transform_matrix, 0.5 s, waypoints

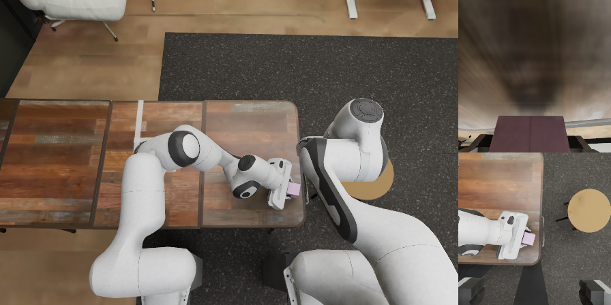R 325 -251 444, 0 -1 -100, 2 -100 1, 78. L 324 -217 41, -17 -69 -71, 97 -25 1, 49. Camera 0 50 1314, 36 -1 -93, 1 -100 1
right matrix: 1.000 0.018 -0.001 0.325 0.018 -1.000 -0.010 -0.251 -0.001 0.010 -1.000 0.444; gripper: 0.078
left matrix: 0.181 0.969 -0.167 0.324 0.686 -0.246 -0.685 -0.217 -0.705 0.009 -0.709 0.041; gripper: 0.049

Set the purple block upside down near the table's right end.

left matrix: 0.168 0.970 -0.178 0.317 0.684 -0.244 -0.688 -0.224 -0.710 -0.006 -0.704 0.018; gripper: 0.007
